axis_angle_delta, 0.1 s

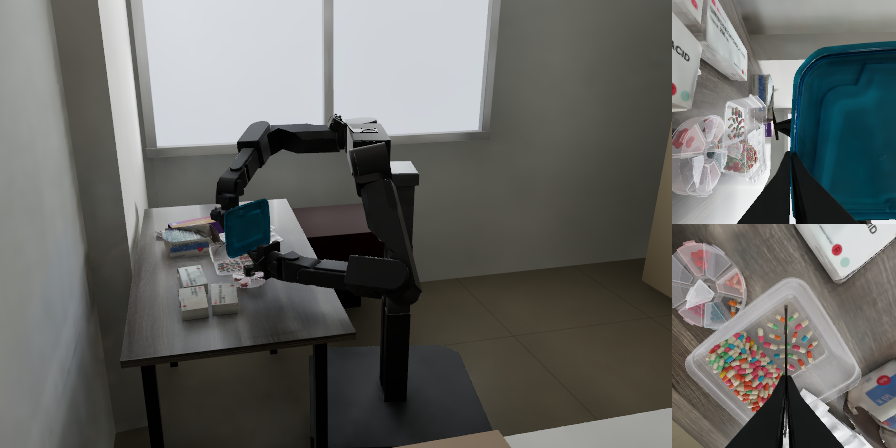R 554 13 108, 5 13 -99, 93 -37 0, 1. L 468 205 130, 73 -68 0, 0 0 100, 1. Base. Camera 298 1878 829, -5 -94 -34, -100 5 0

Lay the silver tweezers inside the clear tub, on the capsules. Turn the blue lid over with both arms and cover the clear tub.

right position: 0.3 0.0 -0.9; rotation: 0.70 -0.69 -0.17 1.1; gripper: 0.0
left position: 0.0 0.0 0.0; rotation: 0.86 -0.21 -0.47 0.1; gripper: 0.0
base: 0.0 0.0 0.0
